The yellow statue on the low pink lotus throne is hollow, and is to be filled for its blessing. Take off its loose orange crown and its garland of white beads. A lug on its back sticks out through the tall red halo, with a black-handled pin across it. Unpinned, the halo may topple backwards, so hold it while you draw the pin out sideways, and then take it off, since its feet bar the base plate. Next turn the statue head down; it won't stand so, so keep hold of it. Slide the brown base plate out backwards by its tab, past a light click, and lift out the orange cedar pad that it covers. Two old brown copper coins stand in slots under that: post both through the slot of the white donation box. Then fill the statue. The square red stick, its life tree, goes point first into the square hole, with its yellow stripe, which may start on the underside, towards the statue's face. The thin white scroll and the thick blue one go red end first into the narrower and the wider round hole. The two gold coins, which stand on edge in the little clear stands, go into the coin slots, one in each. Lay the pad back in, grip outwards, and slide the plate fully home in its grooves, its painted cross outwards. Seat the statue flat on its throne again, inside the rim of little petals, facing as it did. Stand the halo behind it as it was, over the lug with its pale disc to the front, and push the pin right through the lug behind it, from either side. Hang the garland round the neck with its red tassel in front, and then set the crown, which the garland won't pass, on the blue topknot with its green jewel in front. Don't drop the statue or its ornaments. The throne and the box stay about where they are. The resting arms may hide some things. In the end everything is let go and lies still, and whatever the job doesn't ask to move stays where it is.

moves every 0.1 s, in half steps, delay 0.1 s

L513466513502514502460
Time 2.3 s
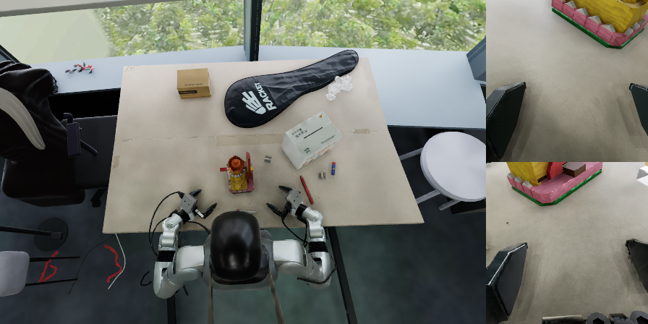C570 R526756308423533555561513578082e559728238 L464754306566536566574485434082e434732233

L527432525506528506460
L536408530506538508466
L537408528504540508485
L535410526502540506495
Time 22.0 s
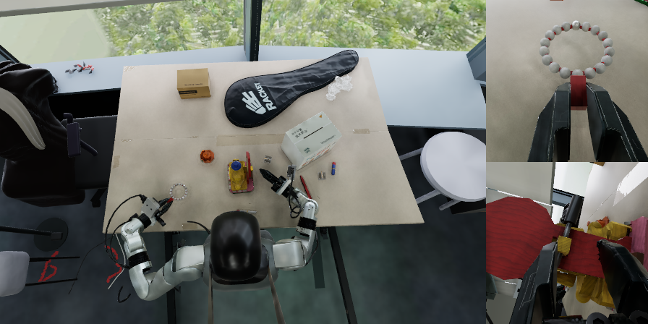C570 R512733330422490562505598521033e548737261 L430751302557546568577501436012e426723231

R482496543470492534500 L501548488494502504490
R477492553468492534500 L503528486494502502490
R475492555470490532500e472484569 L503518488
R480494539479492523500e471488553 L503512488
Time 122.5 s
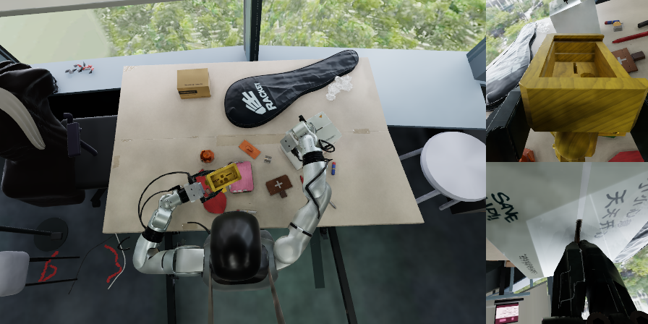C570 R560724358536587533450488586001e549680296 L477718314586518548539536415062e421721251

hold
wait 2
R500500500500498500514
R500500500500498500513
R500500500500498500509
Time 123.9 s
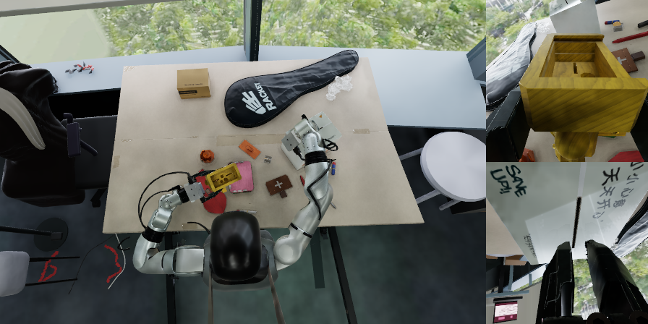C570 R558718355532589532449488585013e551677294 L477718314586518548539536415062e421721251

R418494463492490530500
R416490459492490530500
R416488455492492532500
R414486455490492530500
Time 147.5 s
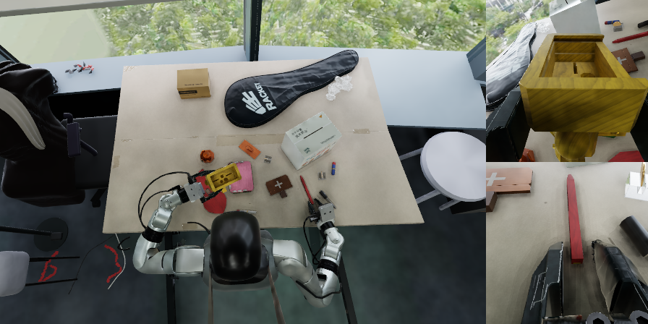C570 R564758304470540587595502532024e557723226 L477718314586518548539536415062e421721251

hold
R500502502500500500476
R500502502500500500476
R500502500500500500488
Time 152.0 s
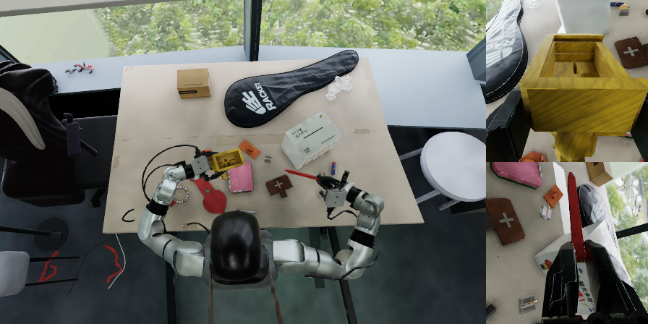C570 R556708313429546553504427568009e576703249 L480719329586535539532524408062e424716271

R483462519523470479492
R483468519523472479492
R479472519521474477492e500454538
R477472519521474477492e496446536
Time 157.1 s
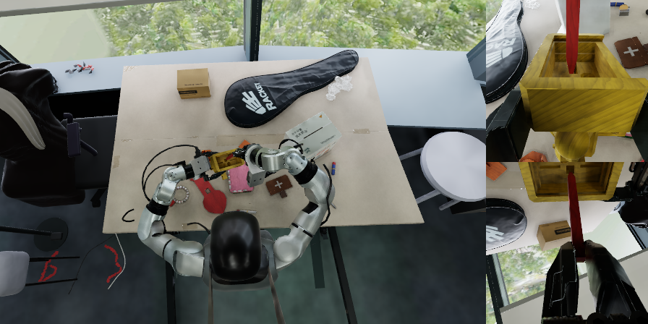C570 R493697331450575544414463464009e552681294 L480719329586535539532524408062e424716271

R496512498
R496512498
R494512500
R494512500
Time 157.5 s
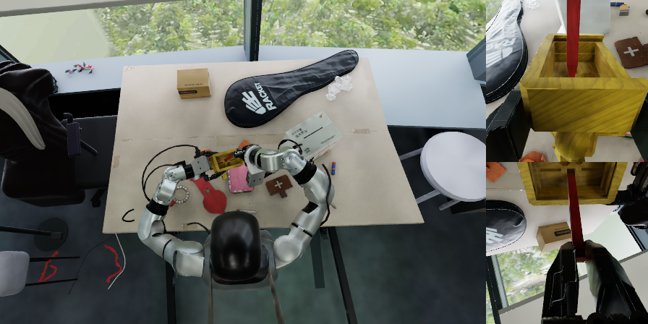C570 R493699331450575543414464464009e552682295 L480719329586535539532524408062e424716271

R494512500
R498508498
R498506498
hold
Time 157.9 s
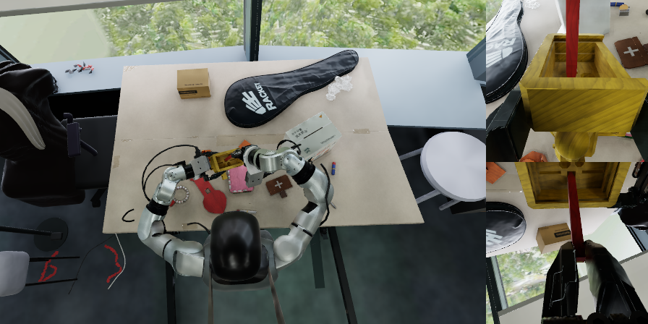C570 R492700331450575543414464464009e552683295 L480719329586535539532524408062e424716271

hold
hold
hold
hold
hold
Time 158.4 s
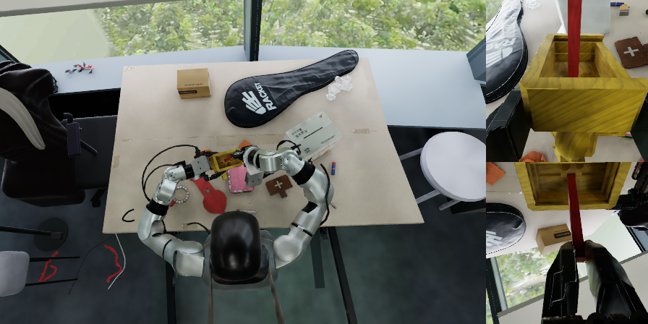C570 R492700331450575543414463464009e552683295 L480719329586535539532524408062e424716271

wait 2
R496510502
R490520501
R486528503
R486530503
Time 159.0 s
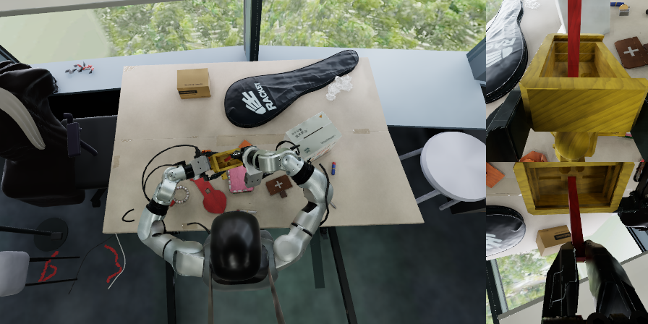C570 R491703332449575543414463464009e552685295 L480719329586535539532523408062e424716271

R486530503
R486532503
R484532503
R484532503
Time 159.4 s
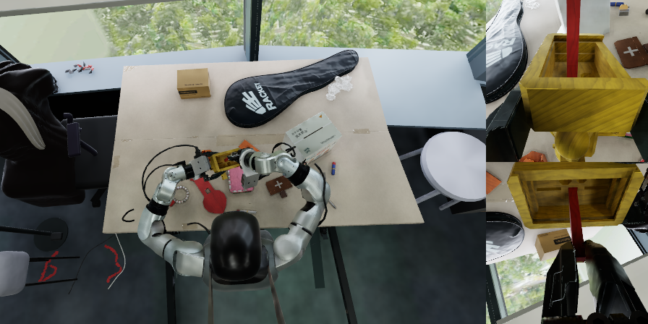C570 R488709332449575543415462464009e551688296 L480719329586535539532523408062e424716271

R486532503
R486532503
R486528501
R488526501
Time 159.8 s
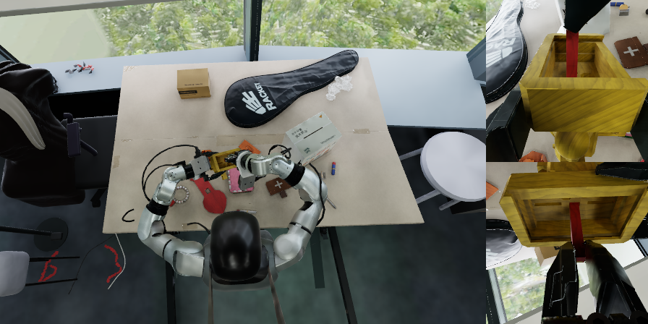C570 R486714333449575543415462464009e550691297 L480719329585535539532523408062e424716271

R490520501
R494514500
R494512500
R494514500
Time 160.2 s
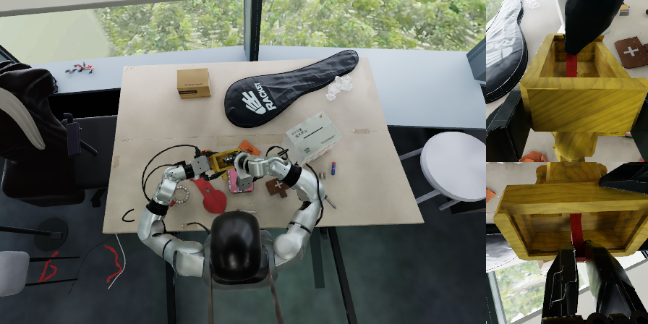C570 R485717333449575543415463464009e549693298 L480719329585535539532523408062e424716271

R492516500
R492518500
R494512500
R498506500
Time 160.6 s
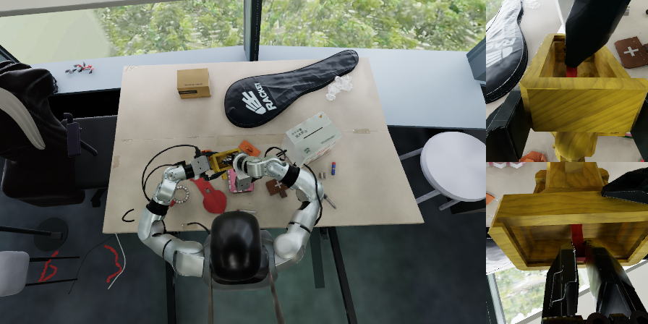C570 R484719333449575543415462464009e549694298 L480719329585535539532523408062e424716271

hold
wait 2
R498502500502500500514
R498502498502500500507
hold
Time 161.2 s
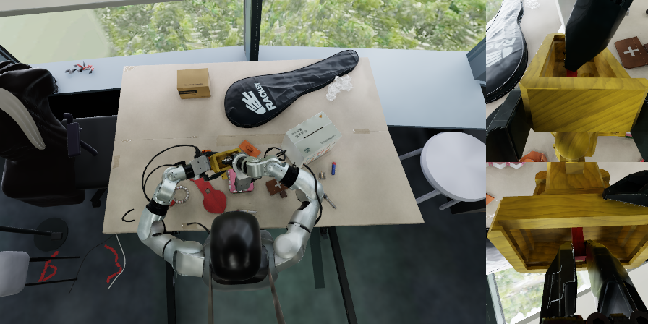C570 R484719333449574544414463464017e549695298 L480719329585535539532523408062e424716271

hold
hold
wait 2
R512474499
R526446495
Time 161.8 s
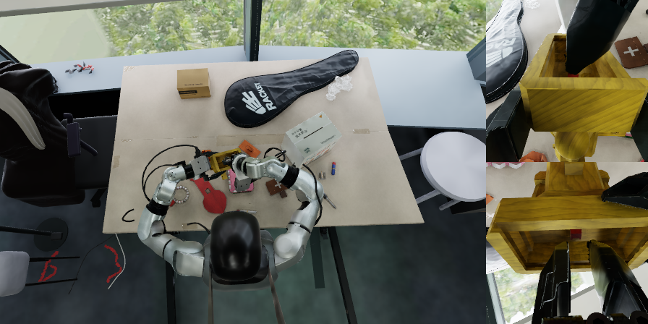C570 R484719333450575544414464464016e550694297 L480719329585535539532524408062e424716271

R523446483491508512509
R515464475483516523509
R506478472478520531506
R503478474476522533500
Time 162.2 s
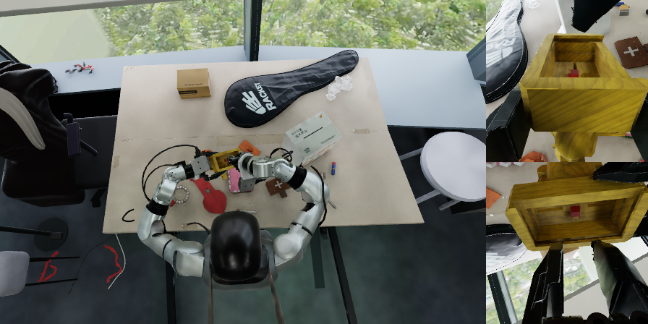C570 R488713330447573543415454474024e553693295 L480719329585535539532524408062e424716271

R501476478476522533500
R499478480476522533500
R499480482474520533500
R499482484474520533500
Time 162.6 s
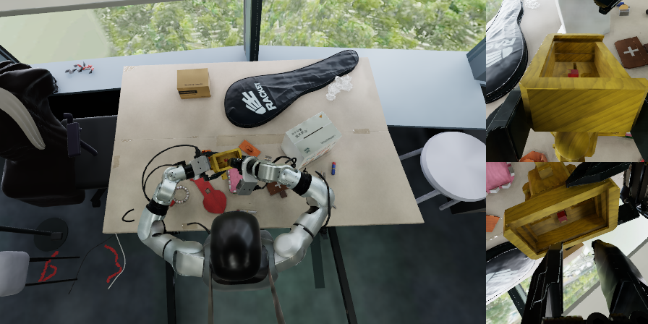C570 R488710326439569540423436493024e557696293 L480719329585535539532524408062e424716271

R499484484472518533500
R497484484472518533500
R499488486472518533500
R499490486470518530500
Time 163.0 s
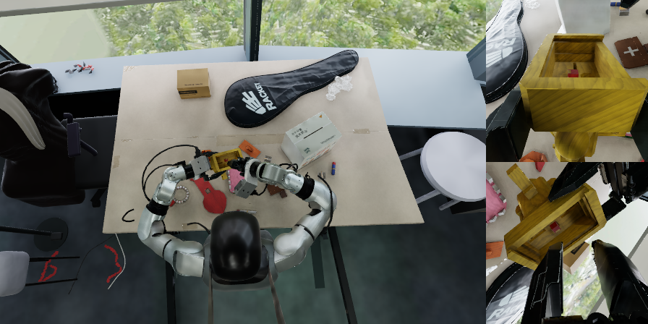C570 R488708323431563536437424513024e559699291 L480719329585535539532524408062e424716271

R501494486470518528500e507528488
R501498484468516528500e505530488
R503502484468516528500
R505502484469514526500
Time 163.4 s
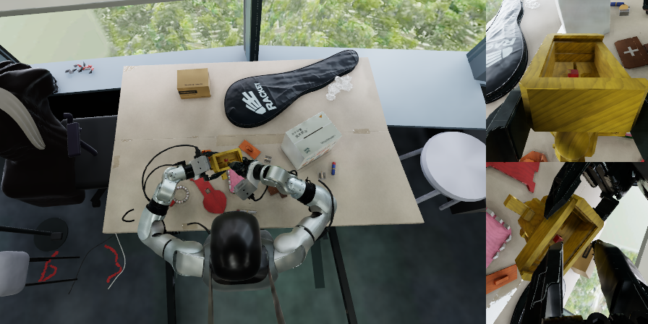C570 R488709320425558531452419535024e561704288 L480719329585535539532524408062e424716271

R507508482469514526500
R509512480467514526500
R511516479467514524500
R511518477467512524500
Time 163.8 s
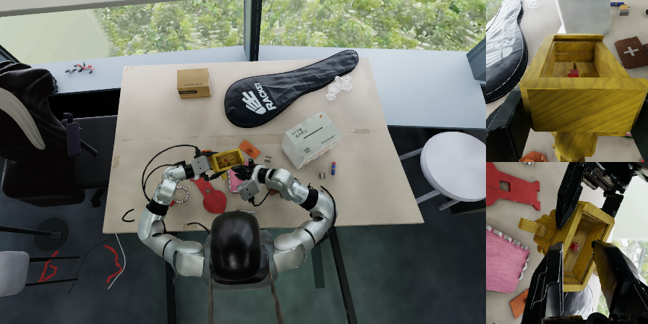C570 R490712317419553527468423556024e563709283 L480719329585535539532524408062e424716271

R515524475465512522500
R518528473465512522500
R522532471465512520500
R524536469463512520500
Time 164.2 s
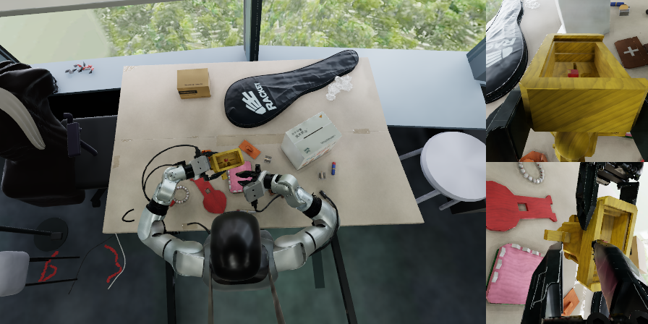C570 R493718313415548522483435574024e566714276 L480719329585535539532524408062e424716271

R526540465463510518500
R528542463463508518500
R530546462465508516500
R534550462463508516500
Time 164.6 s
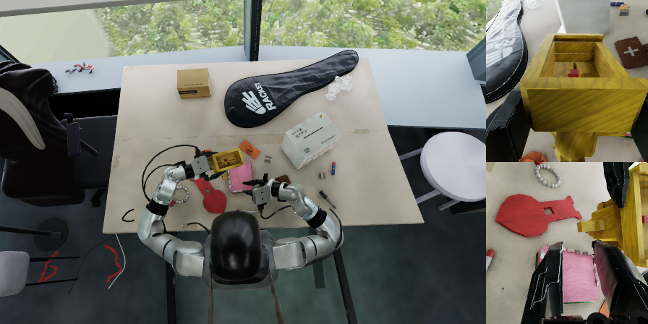C570 R500728306412544517496457590024e569719263 L480719329585535539532524408062e424716271

R521532473477506511500
R523532473477504511500
R528542467473504511500
R528542467473504509500
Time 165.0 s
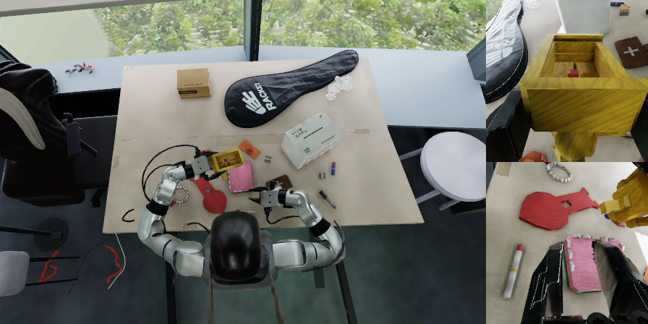C570 R505736301410542514503473596024e569720254 L480719329585535539532524408062e424716271

R528540469475504509500
R530542466476504507500
R532546466473504509500
R528540469478504507500
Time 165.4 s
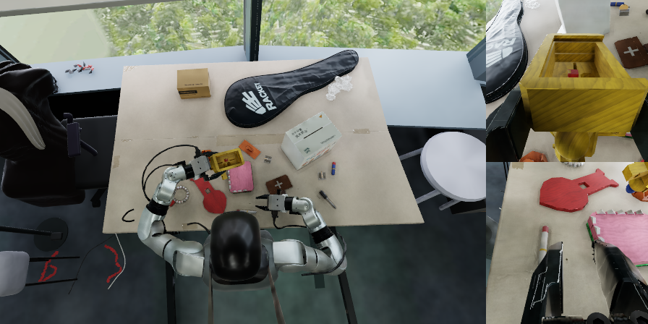C570 R510743297410542512506486599024e569720248 L480719329585535539532524408062e424716271

R521532475482502507500
R517526475484502505500
R511522479488500505500
R509518480488500503500
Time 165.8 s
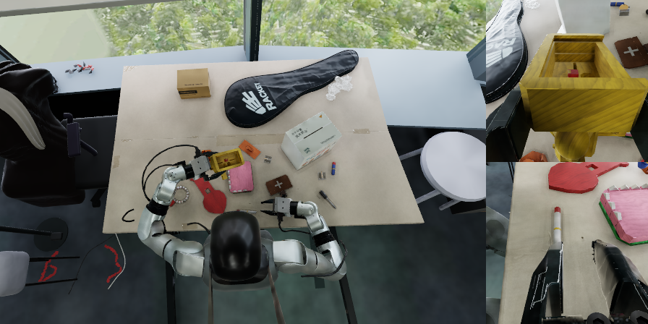C570 R514748294409541510509494599024e568720245 L480719329585535539532524408062e424716271

R507516482490500503500
R505514480490500503500
R505512482492500504500
R503512482490500503500
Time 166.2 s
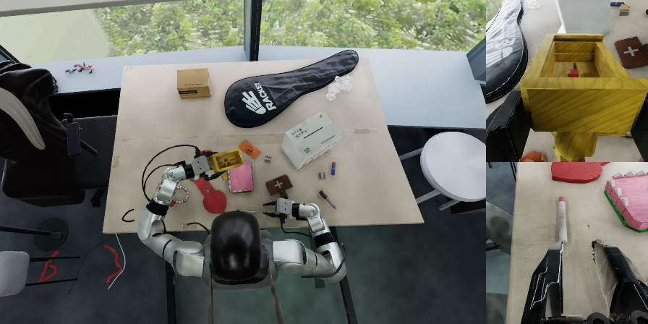C570 R516751293409541510510498599024e568721244 L480719329585535539532524408062e424716271

R503512482492500504500
R499506484494500504500
R497502486496498504500
R497500488
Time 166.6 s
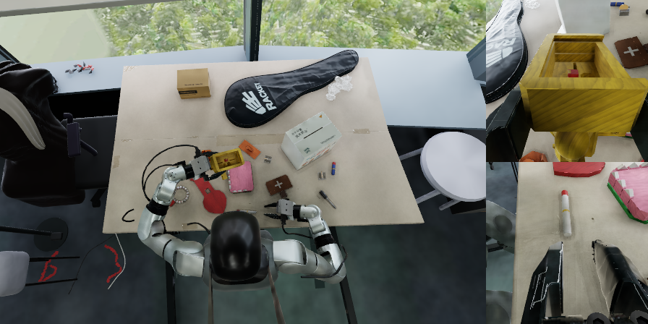C570 R517752292409541510511500599024e568721243 L480719329585535539532524408062e424716271

R497500490
R497500490
R494500492
R496500492
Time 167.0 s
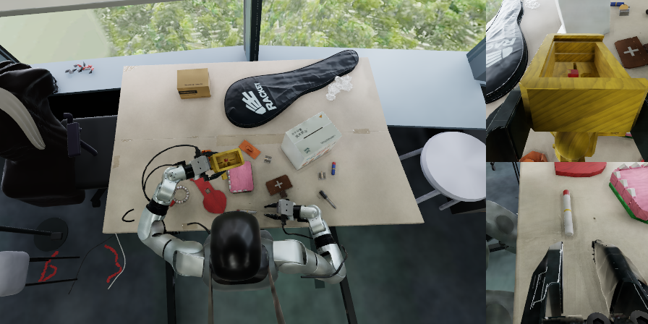C570 R516752291409540509510501599024e568721243 L480719329585535539532524408062e424716271

R498500494
hold
hold
hold
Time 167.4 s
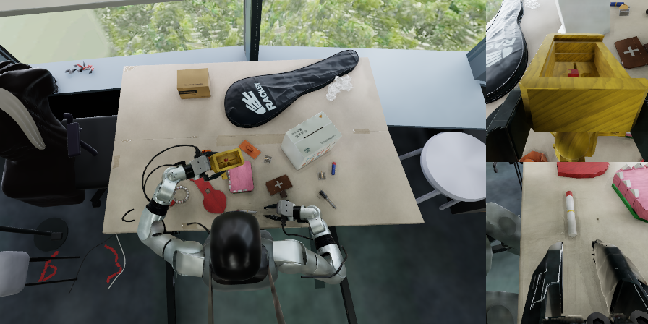C570 R516752290409540508510502600024e567721243 L480719329585535539532524408062e424716271

R476514503
R452528505
R446536505
R454534503
R470526502
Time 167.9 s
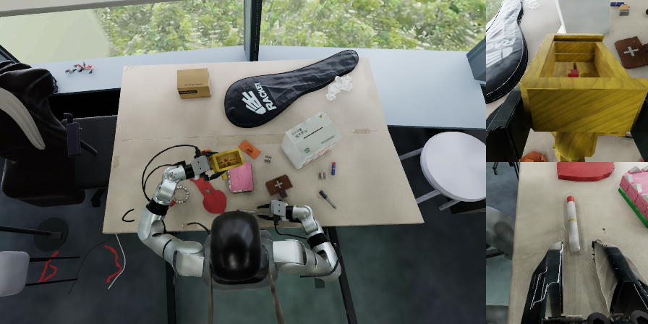C570 R508756291408539508509502600024e565725244 L480719329585535539532524408062e424716271

R480522501
R490516501
R494508502
R498504504
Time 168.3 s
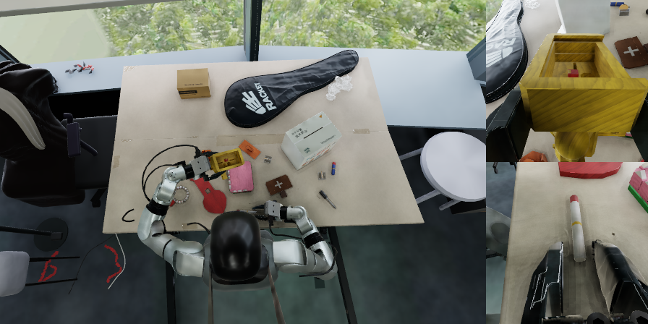C570 R506758291408539508509502600024e564726245 L480719329585535539532524408062e424716271

R500504502
R498502502500502500475
R498502502500500500475
R500502502500500500488
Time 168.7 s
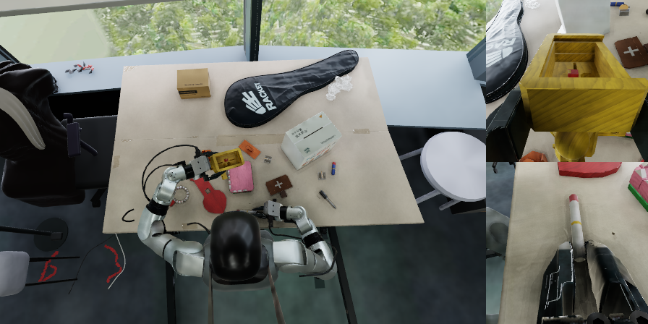C570 R505759291408539508510502600008e563727245 L480719329585535539532524408062e424716271

R500502502500500500492
R500502500500500500492
R500502500500500500492
R500484500
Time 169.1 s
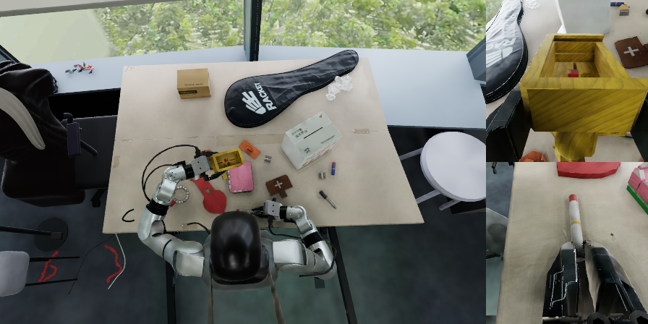C570 R505759291408539508510502600008e564726245 L480719329585535539532524408062e424716271

R500466500
R500436500
R498412502
R498434500
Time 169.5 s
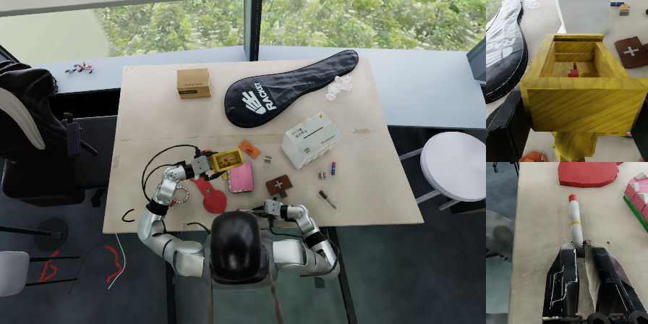C570 R506751291409540507509502600008e566724245 L480719329585535539532524408062e424716271

R496464500
R500488502
R500494502
R500494500
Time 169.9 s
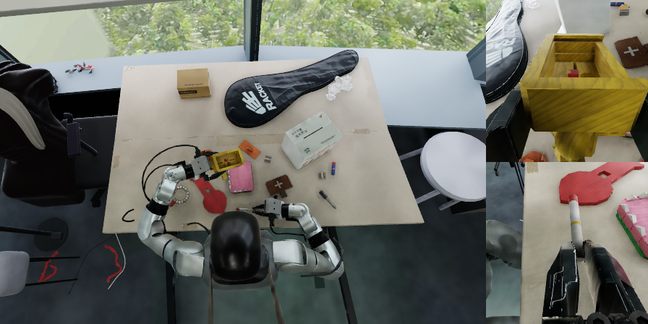C570 R505747291409540508509502600008e567722245 L480719329585535539532524408062e424716271

R500494500
R500496500
hold
hold
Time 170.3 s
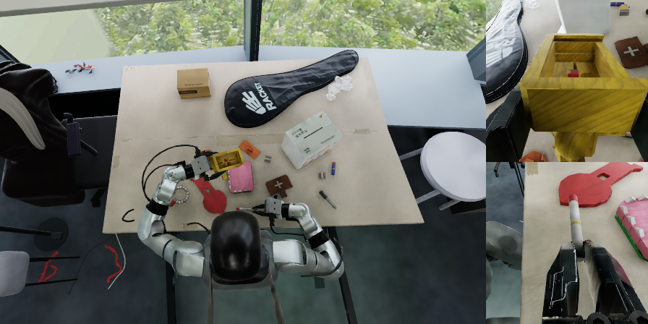C570 R505747291408539508510502600008e568722247 L480719329585535539532524408062e424716271

hold
R491488512510490493492
R483478523519478487492
R478470529527472483492
R481472523525472481492
R485466521527474481492
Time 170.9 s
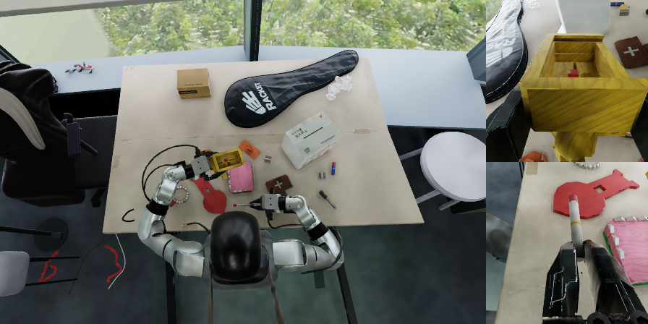C570 R502741296411545501495487599008e568721256 L480719329585535539532524408062e424716271

R485460521527474479492
R489456519529476480492
R491452520529476480492
R495448520531478480492
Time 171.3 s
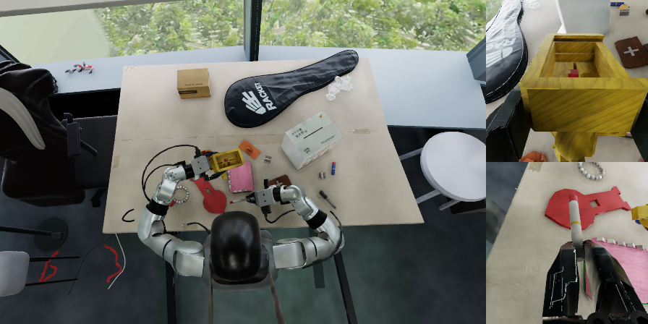C570 R500732300417555496476470593008e568717267 L480719329585535539532524408062e424716271

R495444522531480480492
R497442520531482478492
R497440520531484478492
R499440520531486478492
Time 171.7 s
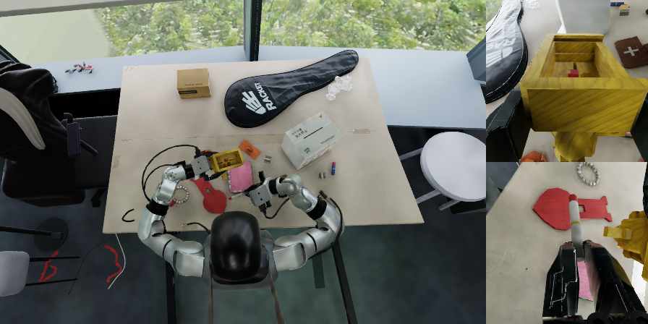C570 R499722303425566499460456580008e567709278 L480719329585535539532524408062e424716271

R501440522531488478492
R501442526531488478492
R500442530531490478492
R500444536533494476492e484426527
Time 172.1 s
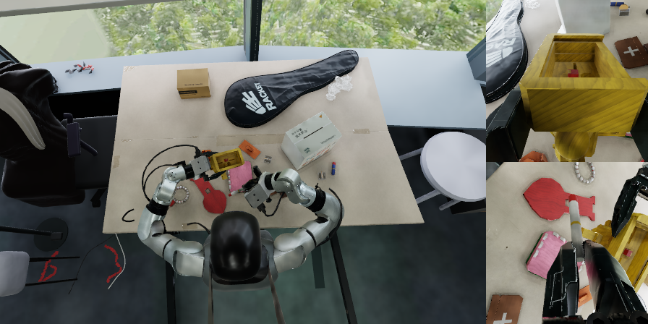C570 R498710306436576507443446562008e564697286 L480719329585535539532524408062e424716271

R500446536533496476492e485424519
R500454538531496474492
R494460538527494475492
R493464550531498474492
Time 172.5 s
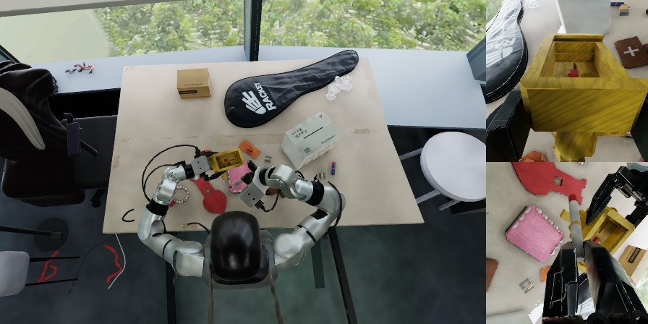C570 R497703310446582517432445549008e560687289 L480719329585535539532524408062e424716271

R493468554532500472492e467444514
R491476560534502470492e465444512
R489484561532504470492
R482498567530504470492
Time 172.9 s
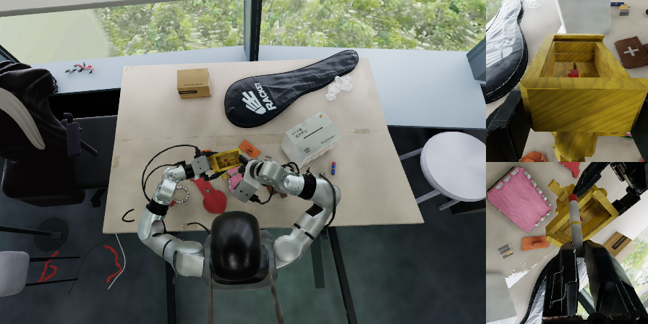C570 R495699317460586531421451535009e554679293 L480719329585535539532524408062e424716271

R482502567528504469492
R491498556523506479492e470468504
R492504538515506491492e484472497
R493510522508506498492
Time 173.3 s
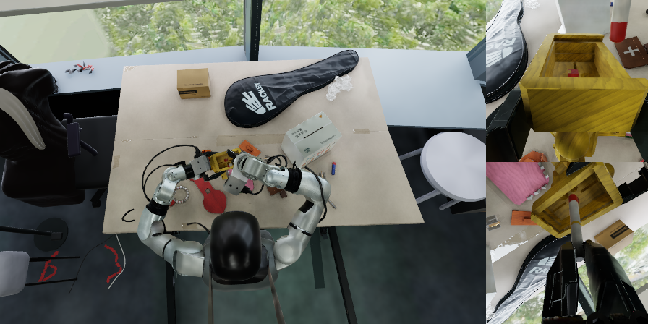C570 R492701325473586543414459529009e548676295 L480719329585535539532524408062e424716271

R489518513
R489504509504504502492
R491500512506504502492
R491498514506504502492e494482494
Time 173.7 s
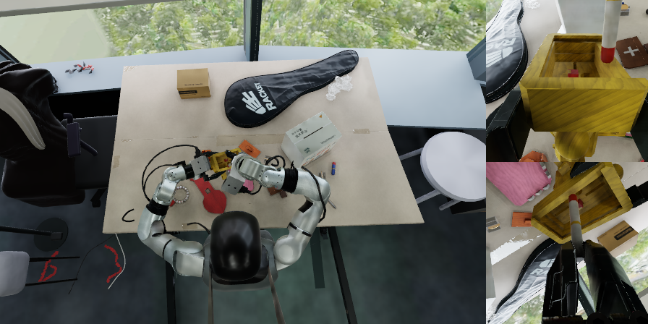C570 R491705325474587541414460531009e547675295 L480719330585535539532524408062e424716271

R491500514506504502492e494480494
R491504512 L504496496
R491508510 L502498498
R491500510
